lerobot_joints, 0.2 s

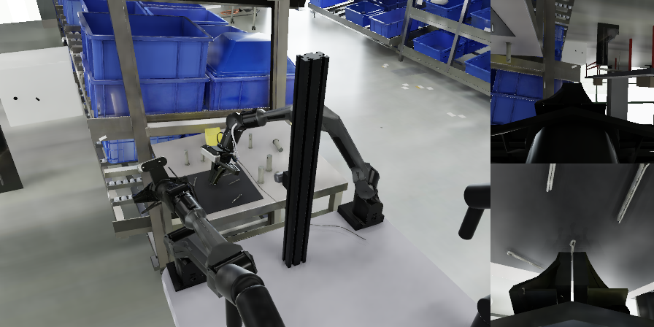R joints 45 126 -102 30 56 -81, 288 120 27, -11 46 -88, -93 -37 -8, 2. L joints 11 15 -15 -1 29 1, 185 337 135, 89 16 -42, -18 98 -3, 0. Camera -811 448 870, 77 -31 -56, -38 -93 0
{"right_j1.pos": 45.4, "right_j2.pos": 125.9, "right_j3.pos": -101.7, "right_j4.pos": 29.5, "right_j5.pos": 56.4, "right_j6.pos": -81.3, "right_grip.pos": 2, "left_j1.pos": 11.0, "left_j2.pos": 15.2, "left_j3.pos": -15.2, "left_j4.pos": -0.9, "left_j5.pos": 28.7, "left_j6.pos": 1.2, "left_grip.pos": 0}

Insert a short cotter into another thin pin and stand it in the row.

{"right_j1.pos": 44.9, "right_j2.pos": 127.2, "right_j3.pos": -102.1, "right_j4.pos": 34.3, "right_j5.pos": 59.0, "right_j6.pos": -83.4, "right_grip.pos": 0, "left_j1.pos": 11.0, "left_j2.pos": 15.2, "left_j3.pos": -15.2, "left_j4.pos": -0.9, "left_j5.pos": 28.7, "left_j6.pos": 1.2, "left_grip.pos": 0}
